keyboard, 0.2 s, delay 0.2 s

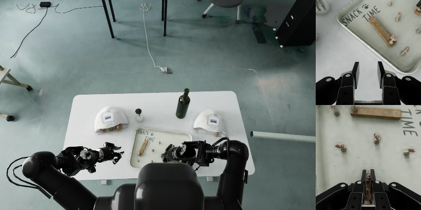R 31 1198 283, -45 88 14, 30 0 95, 9. L -223 1143 300, 53 77 36, 56 0 -83, 32. Camera 1235, 0 88 47, 100 0 0

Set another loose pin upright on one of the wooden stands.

R> w1 e1 z17 L> x1
